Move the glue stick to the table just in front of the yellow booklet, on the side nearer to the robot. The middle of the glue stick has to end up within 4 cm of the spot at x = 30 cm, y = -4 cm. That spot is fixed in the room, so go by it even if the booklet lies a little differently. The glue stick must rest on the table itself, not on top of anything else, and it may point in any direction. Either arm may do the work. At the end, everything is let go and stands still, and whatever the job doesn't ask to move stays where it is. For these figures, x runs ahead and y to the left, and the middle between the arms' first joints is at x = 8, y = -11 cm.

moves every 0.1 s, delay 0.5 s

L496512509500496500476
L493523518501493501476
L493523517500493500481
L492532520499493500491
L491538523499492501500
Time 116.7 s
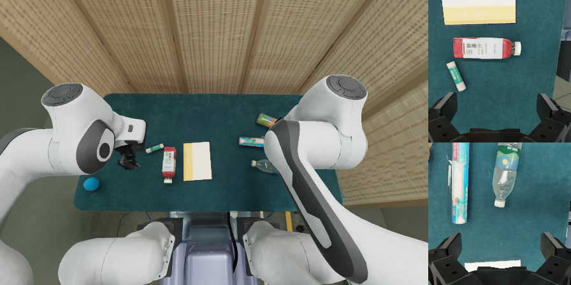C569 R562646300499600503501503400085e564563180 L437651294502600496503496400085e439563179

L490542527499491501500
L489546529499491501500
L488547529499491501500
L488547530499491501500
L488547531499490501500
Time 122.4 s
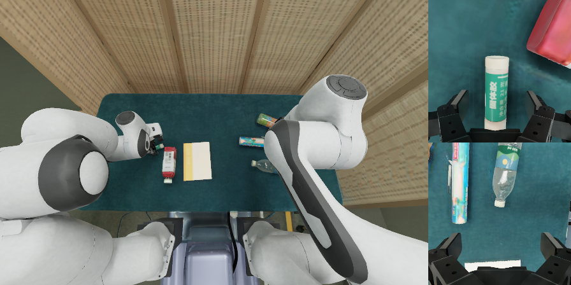C569 R562646300499600503501503400085e564563180 L424722325500600500541500409061e434568257

L501500500500501500473
L501500500500500500476
L501500500500500500476
L501500500500500500476
hold
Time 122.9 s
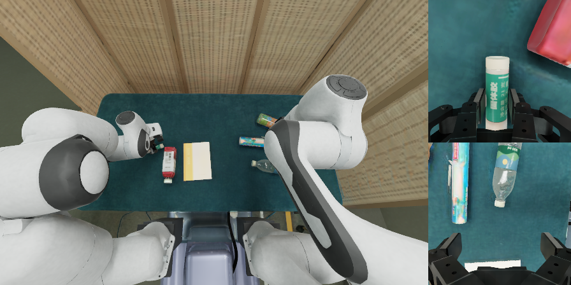C569 R562646300499600503501503400085e564563180 L424722325500600500539500408024e434568257

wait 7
L499489499
L499478499
L501460497499501500490
L504443494498502500490
L514434482496504499490
L523431471495506499490
L530447460495507499490
L534464453496507500490
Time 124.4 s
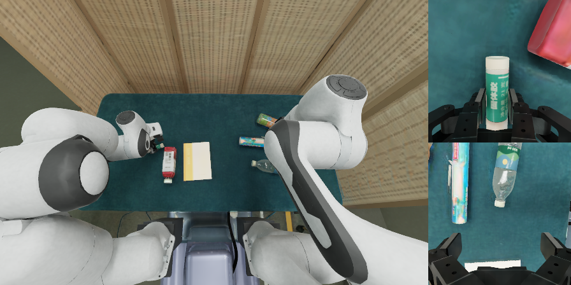C569 R562646300499600503501503400085e564563180 L424720325500600500539500408024e434567254

L534479450496506500490
L533488449495505500490
L533492450495504500490
L532493453495503500490
L532492454496503500490
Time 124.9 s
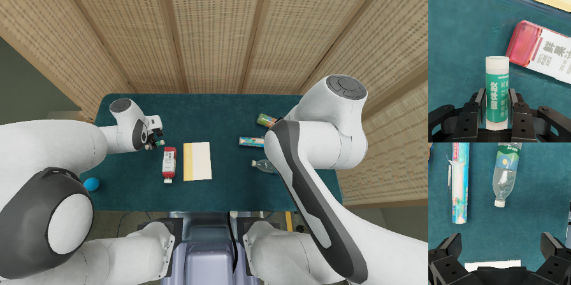C569 R562646300499600503501503400085e564563180 L432701321502600496533496406024e437560239

L532492454496503501490
L531492455496502501490
L531492454496502501490
L530493454496502501490
L529493455496503501490
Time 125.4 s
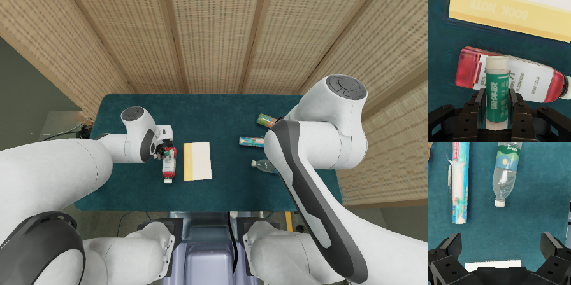C569 R562646300499600503501503400085e564563180 L446700307503600491524490403024e440557228

L529493455496503501490
L529494456496503501490
L528494457496503501490
L527500457496503502490
L526505458496503502490
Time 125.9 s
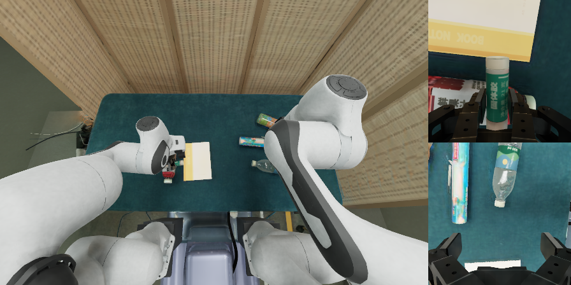C569 R562646300499600503501503400085e564563180 L460700294503599486517485403024e442556220

L525509459496502502490
L519520465496502502490
L514529472497502502490
L509535479497502502490
L505532485497501502490
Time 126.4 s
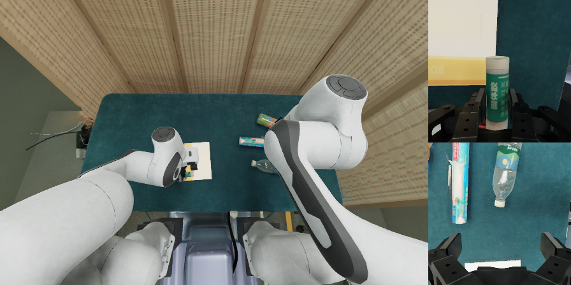C569 R562646300499600503501503400085e564563180 L473700281503598481510480403024e443555215

L502530490497501501490
L501526494
L501523497498501500490
L501520498
L502517499
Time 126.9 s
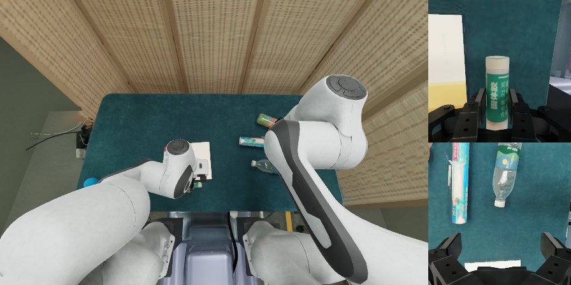C569 R562646300499600503501503400085e564563180 L480708272502597477506476403024e446556220

L502514500499502500490
L501510500
L501509500
L501509500
L500509500
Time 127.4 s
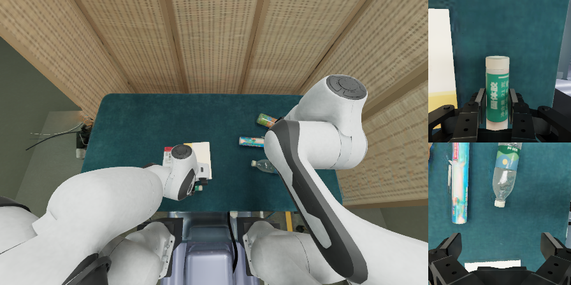C569 R562646300499600503501503400085e564563180 L480716270501597475505475403024e450558230

L500508500
L500506500
L500504500
hold
hold
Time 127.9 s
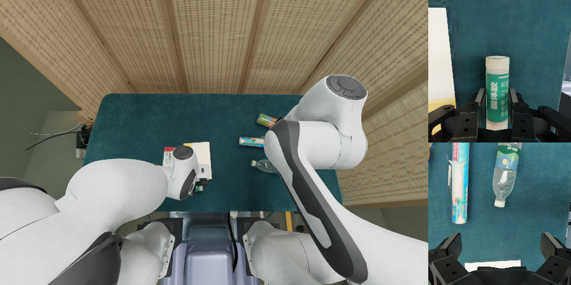C569 R562646300499600503501503400085e564563180 L480720270501597474504474403024e452559235

hold
hold
L500500500500501500523
L500500500500500500523
L500500500500500500523
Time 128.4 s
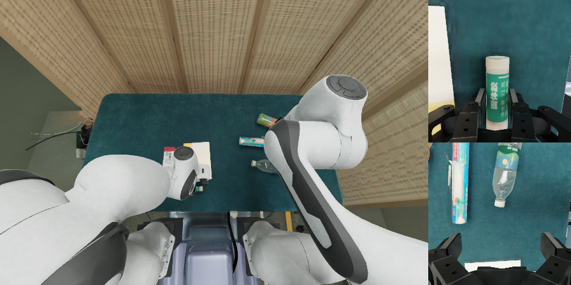C569 R562646300499600503501503400085e564563180 L481721270501597474504474404024e452560237

L499500501500500500514
hold
hold
hold
hold
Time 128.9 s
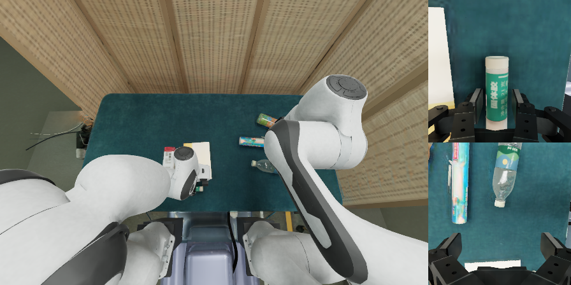C569 R562646300499600503501503400085e564563180 L481721270501597474504474404042e452560237

hold
hold
hold
hold
L500490502500500500514
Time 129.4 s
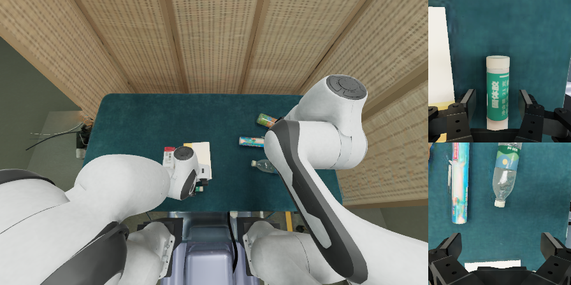C569 R562646300499600503501503400085e564563180 L481721270502597474504474404047e452560237

L500481505500500500514
L499464509500500500511
L498449511
L497438513
L496432513
L495448508
L495466502
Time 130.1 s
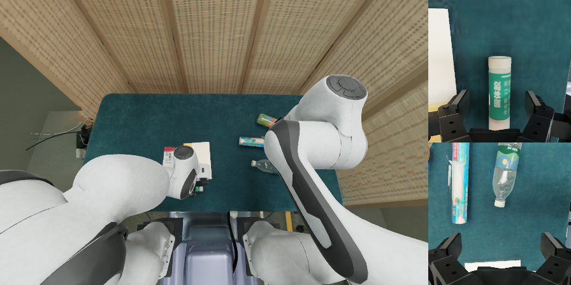C569 R562646300499600503501503400085e564563180 L481719271502597474503474404061e451559234

L495483496
L496493493499498502500
L496496492498498502500
L496497493
L498497496
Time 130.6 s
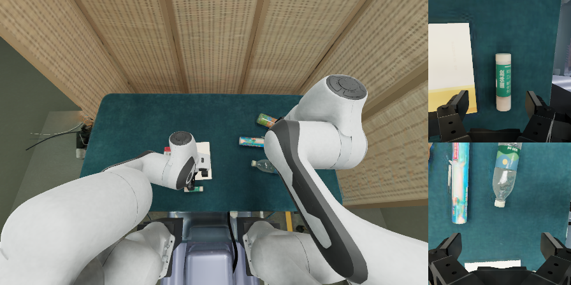C569 R562646300499600503501503400085e564563180 L481701278502597475502475403062e446556220

L499497497
L501498498
L501499498
hold
hold
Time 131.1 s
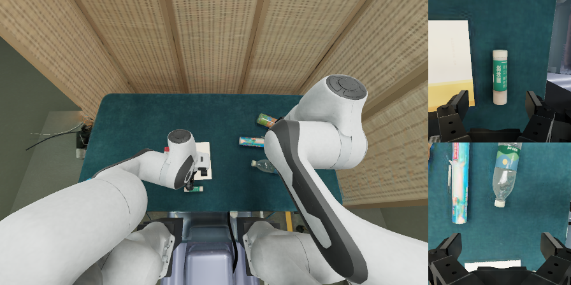C569 R562646300499600503501503400085e564563180 L480700276501596473503473404062e445556216

hold
hold
hold
hold
hold
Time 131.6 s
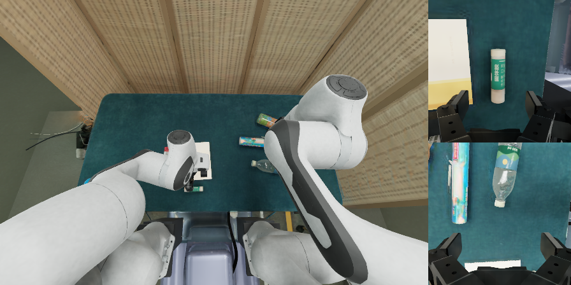C569 R562646300499600503501503400085e564563180 L480699276501597474504474404062e444555215

hold
hold
hold
hold
hold
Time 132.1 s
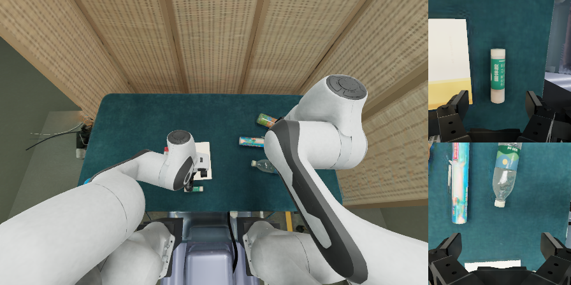C569 R562646300499600503501503400085e564563180 L480699276501597474504474404062e444555215

hold
hold
hold
hold
hold
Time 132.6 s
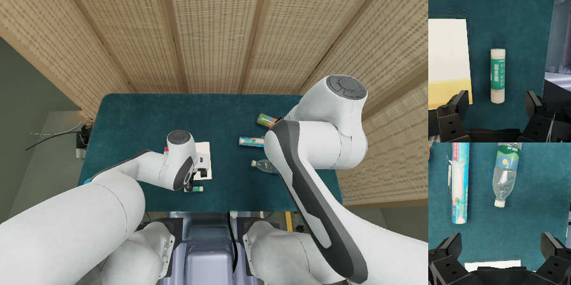C569 R562646300499600503501503400085e564563180 L480699276501597474504474404062e444555215

done
